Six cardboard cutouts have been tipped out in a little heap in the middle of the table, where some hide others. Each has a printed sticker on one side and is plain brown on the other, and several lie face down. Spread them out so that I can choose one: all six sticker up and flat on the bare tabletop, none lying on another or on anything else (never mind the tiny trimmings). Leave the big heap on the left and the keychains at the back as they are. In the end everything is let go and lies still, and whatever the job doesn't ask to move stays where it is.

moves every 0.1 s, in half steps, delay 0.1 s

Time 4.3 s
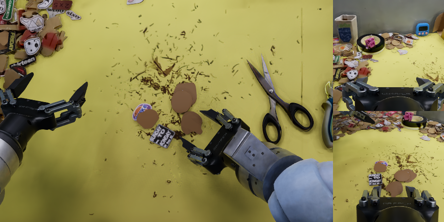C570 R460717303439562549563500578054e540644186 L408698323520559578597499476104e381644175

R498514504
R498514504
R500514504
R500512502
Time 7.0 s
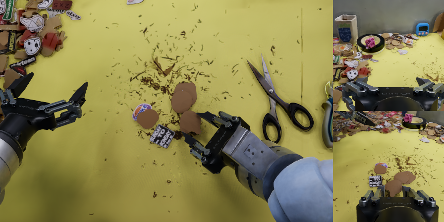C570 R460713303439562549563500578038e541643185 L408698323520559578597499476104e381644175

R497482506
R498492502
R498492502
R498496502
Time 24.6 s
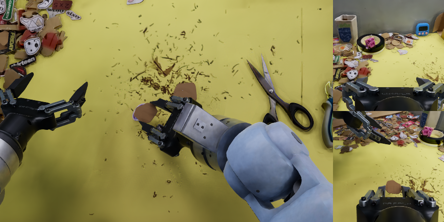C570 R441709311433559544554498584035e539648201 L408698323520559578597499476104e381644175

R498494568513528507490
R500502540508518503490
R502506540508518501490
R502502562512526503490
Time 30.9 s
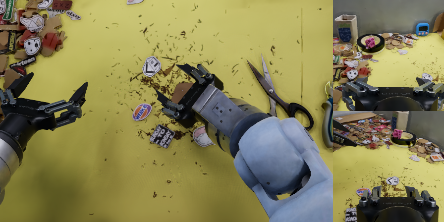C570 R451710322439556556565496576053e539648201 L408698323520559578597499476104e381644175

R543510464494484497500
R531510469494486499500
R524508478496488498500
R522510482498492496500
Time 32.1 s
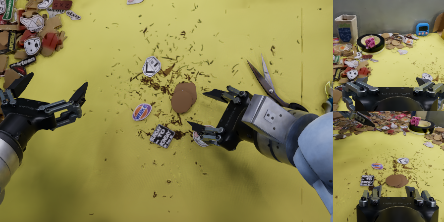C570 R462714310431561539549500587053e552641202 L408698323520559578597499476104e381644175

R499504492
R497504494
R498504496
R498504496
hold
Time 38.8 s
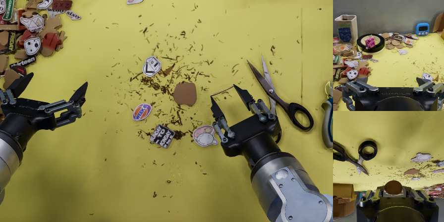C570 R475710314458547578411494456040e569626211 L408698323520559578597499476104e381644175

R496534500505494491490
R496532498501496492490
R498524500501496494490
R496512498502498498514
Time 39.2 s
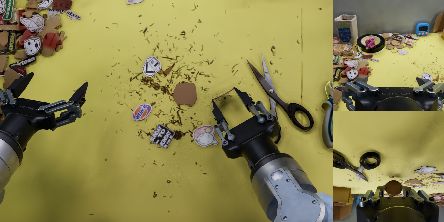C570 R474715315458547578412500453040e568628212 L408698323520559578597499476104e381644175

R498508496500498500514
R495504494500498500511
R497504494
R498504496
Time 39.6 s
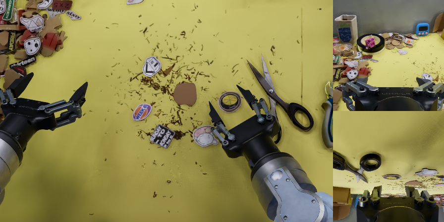C570 R474715315458547578412500453052e567628213 L408698323520559578597499476104e381644175

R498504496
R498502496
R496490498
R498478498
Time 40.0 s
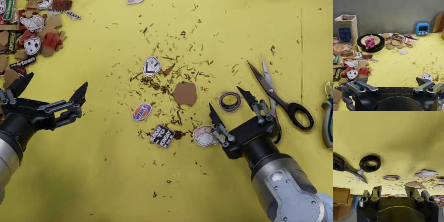C570 R474715314458547578412500452052e568628213 L408698323520559578597499476104e381644175

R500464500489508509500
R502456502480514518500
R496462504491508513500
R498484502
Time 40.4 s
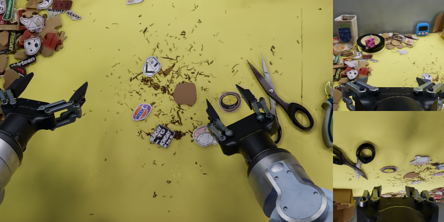C570 R474708314459550576410489458052e570625212 L408698323520559578597499476104e381644175

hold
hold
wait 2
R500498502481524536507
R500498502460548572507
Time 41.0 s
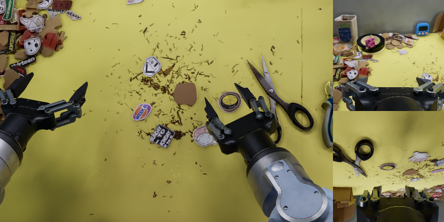C570 R474708314459550576409483462053e570625211 L408698323520559578597499476104e381644175

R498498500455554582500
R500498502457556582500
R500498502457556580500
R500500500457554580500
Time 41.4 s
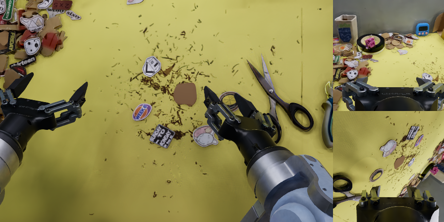C570 R474708314459551576433427512059e566629203 L408698323520559578597499476104e381644175

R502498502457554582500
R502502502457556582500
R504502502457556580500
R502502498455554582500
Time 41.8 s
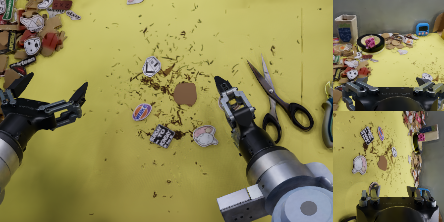C570 R474707314459550576500416555059e558634193 L408698323520559578597499476104e381644175

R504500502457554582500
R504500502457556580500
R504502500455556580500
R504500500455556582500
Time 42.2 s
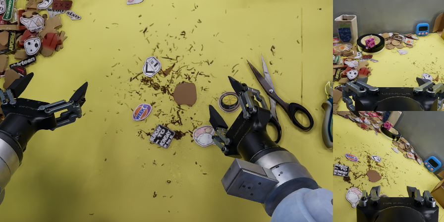C570 R474708314459550576567460563059e546639182 L408698323520559578597499476104e381644175

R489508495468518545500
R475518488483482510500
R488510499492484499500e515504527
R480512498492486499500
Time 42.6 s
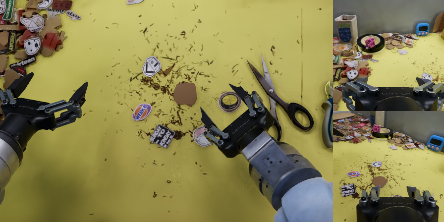C570 R471710313452554569579493561059e540642180 L408698323520559578597499476104e381644175

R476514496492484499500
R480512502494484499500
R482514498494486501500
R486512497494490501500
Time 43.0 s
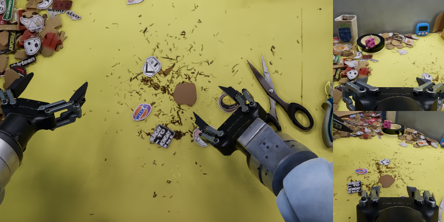C570 R467712313445558561572496569059e542643186 L408698323520559578597499476104e381644175

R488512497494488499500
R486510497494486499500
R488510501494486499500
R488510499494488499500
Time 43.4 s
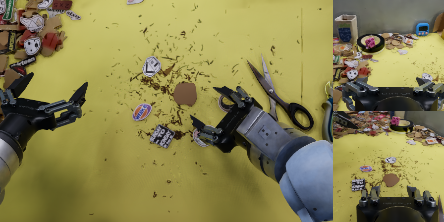C570 R465714312440561553566499575059e544644191 L408698323520559578597499476104e381644175

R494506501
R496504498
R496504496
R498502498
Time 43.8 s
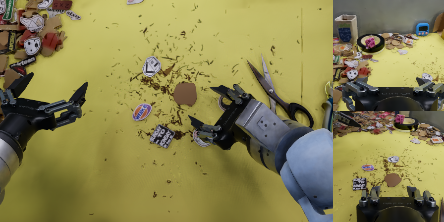C570 R464715312439562549563500578059e545644194 L408698323520559578597499476104e381644175

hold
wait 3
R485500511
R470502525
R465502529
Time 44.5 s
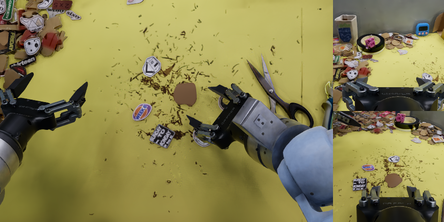C570 R462715314439562549563500578059e544645196 L408698323520559578597499476104e381644175

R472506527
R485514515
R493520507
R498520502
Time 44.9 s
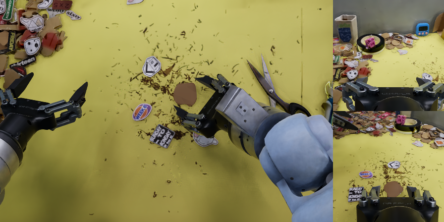C570 R457718318439562549563500578059e540647200 L408698323520559578597499476104e381644175

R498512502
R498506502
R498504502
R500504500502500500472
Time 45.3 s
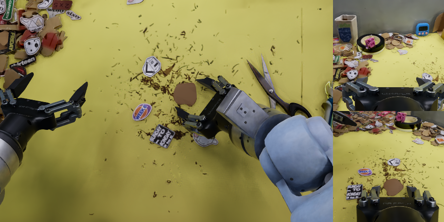C570 R457719318439562549563500578059e539648201 L408698323520559578597499476104e381644175

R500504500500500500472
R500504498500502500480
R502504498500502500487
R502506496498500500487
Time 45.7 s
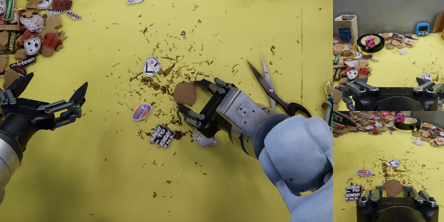C570 R457719318439561550563500578045e539648201 L408698323520559578597499476104e381644175

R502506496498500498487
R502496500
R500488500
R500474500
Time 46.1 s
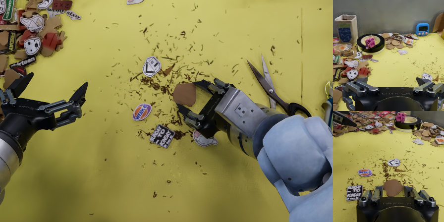C570 R457719318439562549563500578045e539648201 L408698323520559578597499476104e381644175

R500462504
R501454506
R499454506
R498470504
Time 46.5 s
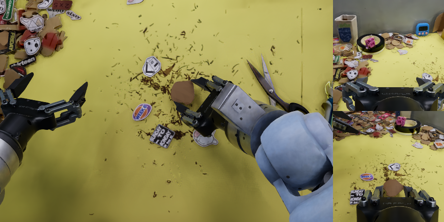C570 R457713318439563549563500578045e541647200 L408698323520559578597499476104e381644175

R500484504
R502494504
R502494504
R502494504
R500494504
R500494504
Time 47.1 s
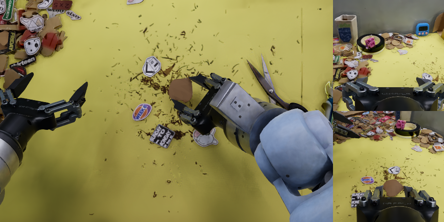C570 R457711318439562549563500578045e541647200 L408698323520559578597499476104e381644175

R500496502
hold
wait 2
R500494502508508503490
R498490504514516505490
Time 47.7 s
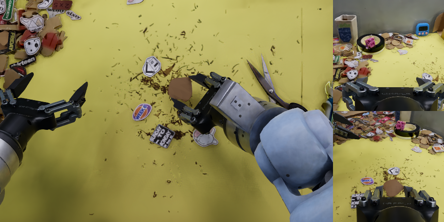C570 R457710319440561551564499577045e540647198 L408698323520559578597499476104e381644175

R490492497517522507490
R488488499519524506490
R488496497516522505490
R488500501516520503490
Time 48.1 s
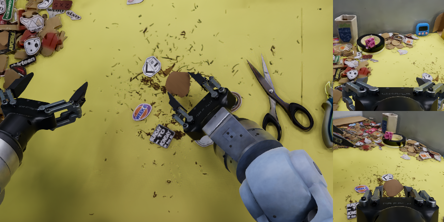C570 R456707320448550570577491563045e535647189 L408698323520559578597499476104e381644175

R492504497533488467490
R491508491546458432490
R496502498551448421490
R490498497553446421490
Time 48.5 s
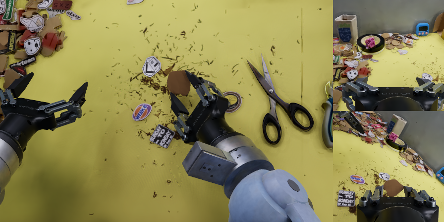C570 R456708320453547575556451567045e539646190 L408698323520559578597499476104e381644175

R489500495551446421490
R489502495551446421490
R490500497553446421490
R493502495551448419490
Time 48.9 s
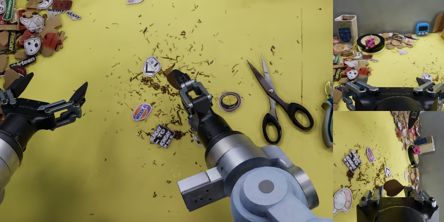C570 R455707320452546574478411541045e553640205 L408698323520559578597499476104e381644175

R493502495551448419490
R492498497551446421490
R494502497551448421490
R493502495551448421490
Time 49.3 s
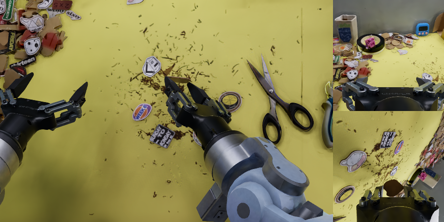C570 R455707320452547574427432496045e560635216 L408698323520559578597499476104e381644175

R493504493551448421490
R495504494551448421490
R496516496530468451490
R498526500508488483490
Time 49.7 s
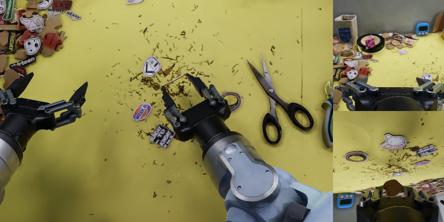C570 R455708320451546574414488451045e563631225 L408698323520559578597499476104e381644175

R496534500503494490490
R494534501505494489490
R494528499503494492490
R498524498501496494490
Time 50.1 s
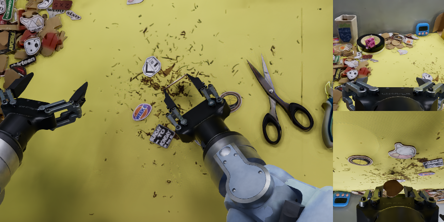C570 R454713320452547574416498446045e561632228 L408698323520559578597499476104e381644175

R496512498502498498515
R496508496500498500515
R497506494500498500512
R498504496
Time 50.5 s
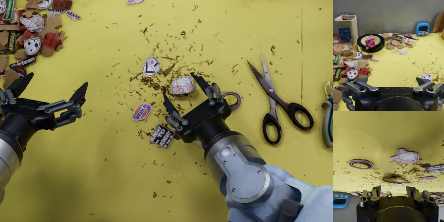C570 R454715321451547574416499445058e560633228 L408698323520559578597499476104e381644175

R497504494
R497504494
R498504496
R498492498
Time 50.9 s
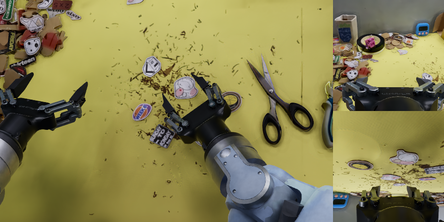C570 R454715320451547574417500445059e560633228 L408698323520559578597499476104e381644175

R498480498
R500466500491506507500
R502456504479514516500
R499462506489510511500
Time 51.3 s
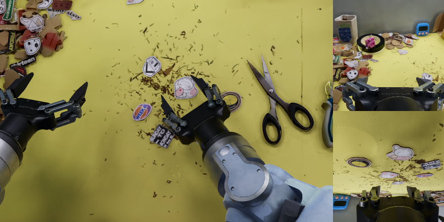C570 R454712319452550572415493448059e561632228 L408698323520559578597499476104e381644175

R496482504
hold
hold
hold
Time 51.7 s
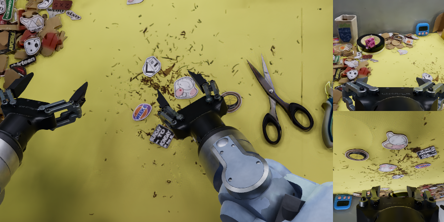C570 R454708320452550572414490450059e563630227 L408698323520559578597499476104e381644175

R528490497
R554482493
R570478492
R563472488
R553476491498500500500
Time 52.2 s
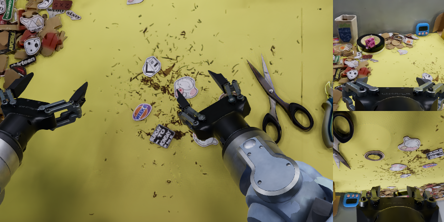C570 R466705318453551572414490450059e570623223 L408698323520559578597499476104e381644175

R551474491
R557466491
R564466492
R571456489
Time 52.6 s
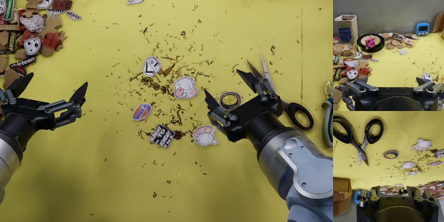C570 R477700316453552571414490450059e577613219 L408698323520559578597499476104e381644175

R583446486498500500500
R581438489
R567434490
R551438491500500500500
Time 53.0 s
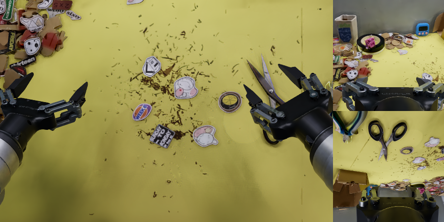C570 R493690313453553571414489451059e585597214 L408698323520559578597499476104e381644175

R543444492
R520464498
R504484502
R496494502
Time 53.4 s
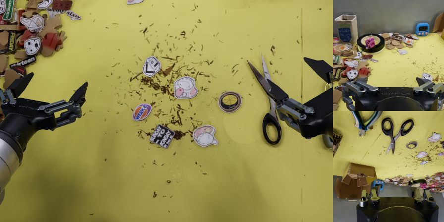C570 R501682312453553571414489451059e589585210 L408698323520559578597499476104e381644175

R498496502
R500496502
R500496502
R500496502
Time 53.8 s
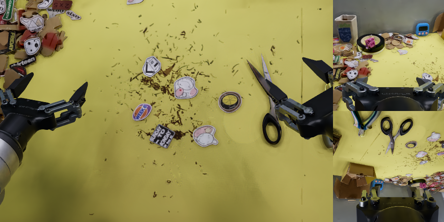C570 R500682312453553571414489451059e589585210 L408698323520559578597499476104e381644175

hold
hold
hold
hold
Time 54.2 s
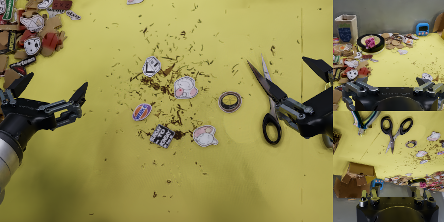C570 R500681312453553571414489451059e589585210 L408698323520559578597499476104e381644175

hold
hold
hold
hold
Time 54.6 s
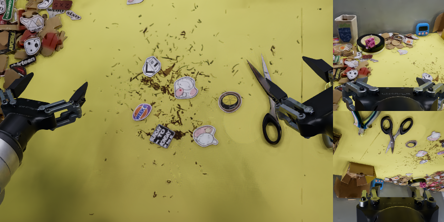C570 R500681312453553571414489451059e589585210 L408698323520559578597499476104e381644175

done
